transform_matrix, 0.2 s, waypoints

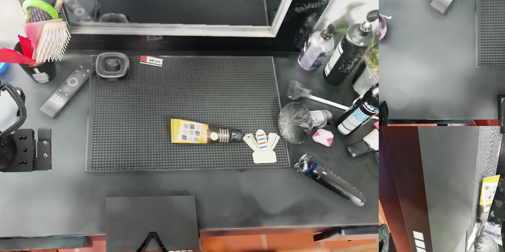R 68 -9 50, 83 -3 -56, 56 -1 83, 97. L 244 224 209, 37 2 -93, 1 -100 -2, 98. Camera 9 -16 864, 38 -9 -92, -5 -100 8
right matrix: 0.029 0.563 0.826 0.068 1.000 -0.013 -0.026 -0.009 -0.004 0.826 -0.563 0.050; gripper: 0.097
left matrix: 0.929 0.012 0.370 0.244 0.005 -1.000 0.021 0.224 0.370 -0.018 -0.929 0.209; gripper: 0.098

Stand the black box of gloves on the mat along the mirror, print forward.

right matrix: 0.024 0.541 0.840 0.071 1.000 -0.005 -0.026 -0.009 -0.010 0.841 -0.541 0.049; gripper: 0.098
left matrix: 0.929 0.012 0.370 0.244 0.004 -1.000 0.021 0.224 0.370 -0.018 -0.929 0.209
